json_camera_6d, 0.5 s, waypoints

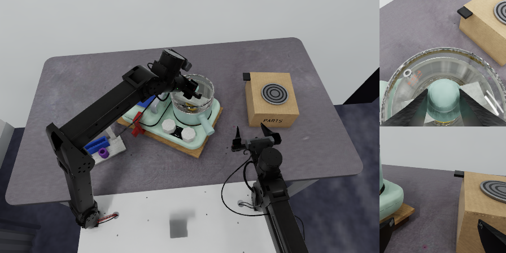R 222 5 833, -12 -79 60, 99 -14 1, 88. L 3 -147 786, 49 -14 86, 75 57 -33, 33. Camera 865, -1 -50 -87
{"right": {"position": [0.222, 0.005, 0.833], "rotation": [-0.077, -0.591, -0.803, 0.990, -0.144, 0.011], "gripper": 0.088}, "left": {"position": [0.003, -0.147, 0.786], "rotation": [0.444, -0.810, -0.384, 0.751, 0.570, -0.334], "gripper": 0.033}}

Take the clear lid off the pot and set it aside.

{"right": {"position": [0.222, 0.005, 0.833], "rotation": [-0.077, -0.591, -0.803, 0.990, -0.143, 0.011], "gripper": 0.088}, "left": {"position": [0.003, -0.155, 0.779], "rotation": [0.420, -0.809, -0.412, 0.755, 0.563, -0.335], "gripper": 0.015}}
